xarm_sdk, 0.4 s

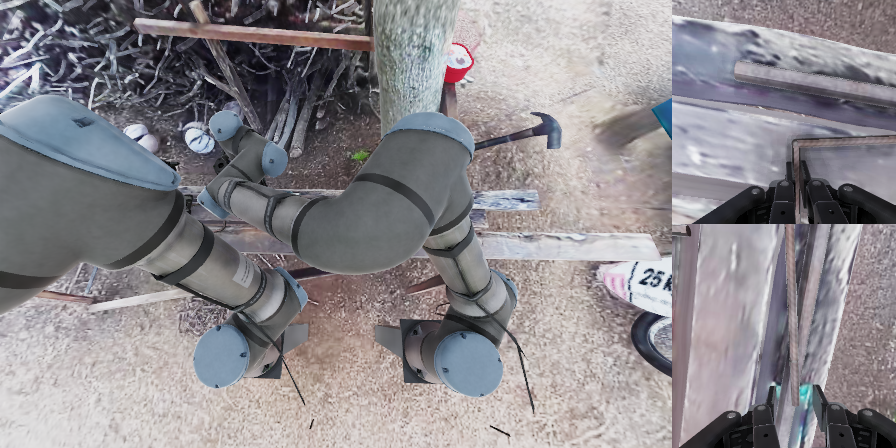R 497 287 23, 0 -1 -100, 98 17 0, 37. L 414 556 15, 0 0 -100, 18 -98 0, 9. Camera 76 9 754, 38 2 -93, 3 -100 -2
right.set_servo_cartesian([497.1, 287.1, 22.7, -179.9, 0.4, 100.0])
right.set_gripper_position(360)
left.set_servo_cartesian([413.8, 556.5, 15.2, 179.9, 0.3, 10.4])
left.set_gripper_position(83)

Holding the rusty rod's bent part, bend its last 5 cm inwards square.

right.set_servo_cartesian([497.6, 286.0, 17.2, -179.9, 0.1, 101.3])
right.set_gripper_position(355)
left.set_servo_cartesian([414.0, 556.3, 14.8, 179.9, 0.3, 10.7])
left.set_gripper_position(0)
